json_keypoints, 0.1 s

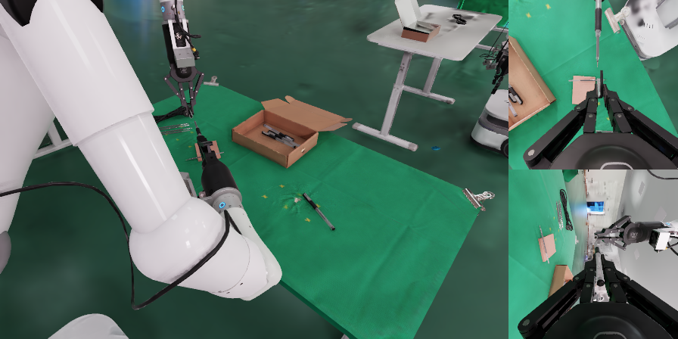R 306 -39 173, 48 88 0, 0 0 100, 8. L 382 99 179, -17 -29 -94, -87 49 1, 10. Camera -136 -627 663, 58 52 -63, 67 -74 0
{"right": {"points": [248.7, -144.6, 173.0, 306.4, -39.4, 158.5, 306.5, -39.3, 186.7]}, "left": {"points": [402.9, 134.0, 291.4, 369.0, 105.9, 178.7, 395.0, 91.3, 178.5]}}

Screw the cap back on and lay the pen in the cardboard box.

{"right": {"points": [248.8, -143.8, 173.0, 306.4, -38.6, 162.3, 306.5, -38.5, 182.3]}, "left": {"points": [403.3, 132.8, 293.3, 373.9, 102.0, 180.7, 391.3, 92.1, 180.6]}}
